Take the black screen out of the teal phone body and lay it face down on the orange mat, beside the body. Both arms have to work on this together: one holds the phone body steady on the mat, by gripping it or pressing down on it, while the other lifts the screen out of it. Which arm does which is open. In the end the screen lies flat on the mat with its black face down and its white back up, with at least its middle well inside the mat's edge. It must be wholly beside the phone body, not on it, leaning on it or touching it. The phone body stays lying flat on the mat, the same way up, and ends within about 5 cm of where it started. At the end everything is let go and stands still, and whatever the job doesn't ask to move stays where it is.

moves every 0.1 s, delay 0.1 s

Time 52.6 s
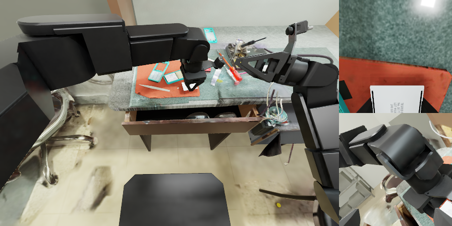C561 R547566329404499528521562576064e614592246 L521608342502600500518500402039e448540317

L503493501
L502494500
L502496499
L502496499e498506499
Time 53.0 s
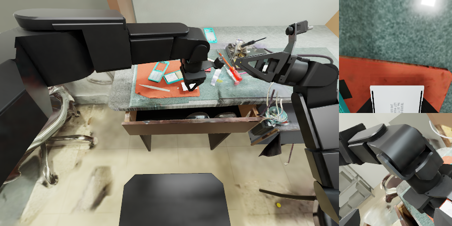C561 R547566329404499528521562576064e614592246 L521608342502600500518500402039e448537317

L502496499500500499515
L504497498499500498515e503488502
L500502495498500500510e505482503
L495499502502501503500
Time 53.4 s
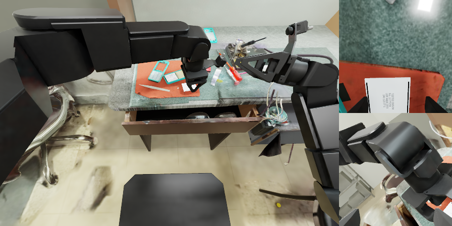C561 R547566329404499528521562576064e614592246 L522607341504600499518498402052e448537317

L502491502
L503488499
L502482499e504472503
L501475500e503464503
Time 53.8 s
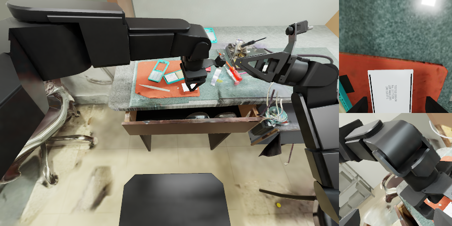C561 R547566329404499528521562576064e614592246 L521606342502600501517500402052e449534318

L491463503505500497500
L489460496504500491500
L482466491505500486500
L483473491507500484500
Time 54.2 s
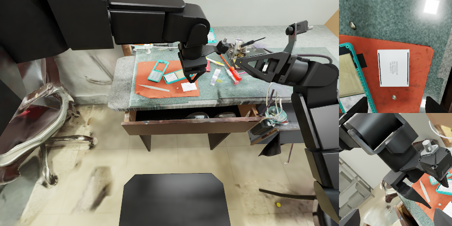C561 R547566329404499528521562576064e614592246 L520594342507600504517503402052e444524318

L488486491504501491500
L496496492500501497500
L504499496
L504499497
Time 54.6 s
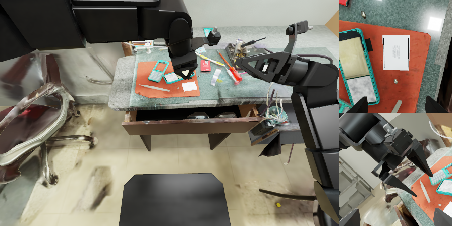C561 R547566329404499528521562575064e614592245 L514587340521597511519507402052e430522315

L504499498
L504499498
L502499498
hold
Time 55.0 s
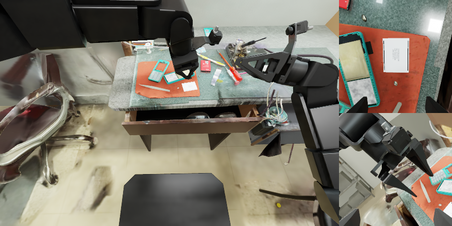C561 R547566329404499528521562575064e614592245 L515587340522597512519508402052e431522315

hold
hold
hold
hold
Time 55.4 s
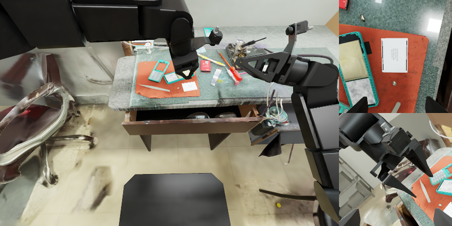C561 R547566329404499528521562575064e614592245 L515587340522597511518507402052e431521315

hold
hold
hold
hold
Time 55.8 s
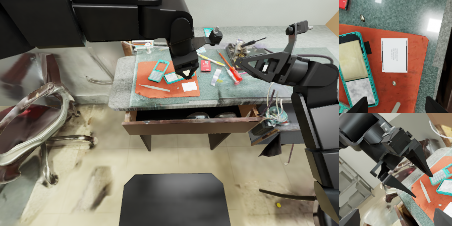C561 R547566329404499528521562575064e614592245 L515587340522597511518507402052e431521315

hold
hold
hold
hold
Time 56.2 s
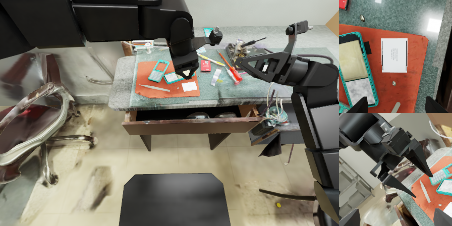C561 R547566329404499528521562575064e614592245 L515587340522597511518507402052e431521315

hold
hold
hold
hold
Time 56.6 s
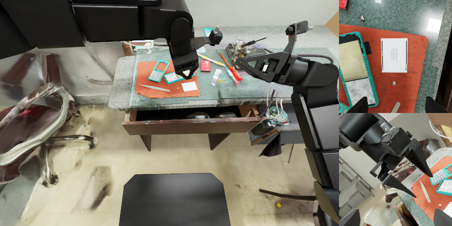C561 R547566329404499528521562575064e614592245 L515587340522597511518507402052e431521315

done
